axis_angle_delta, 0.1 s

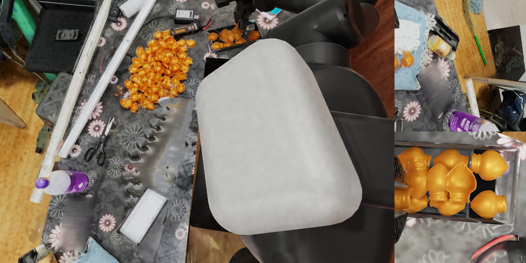R 77 -660 56, 3 -8 -100, 44 -89 8, 29. L 377 441 252, 75 -33 -57, -39 -92 1, 92. Camera 161 42 900, 3 -23 -97, -99 -14 0

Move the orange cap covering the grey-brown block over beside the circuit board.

right position: 1.5 0.6 0.1; rotation: 0.14 -0.52 0.84 0.5; gripper: 1.7
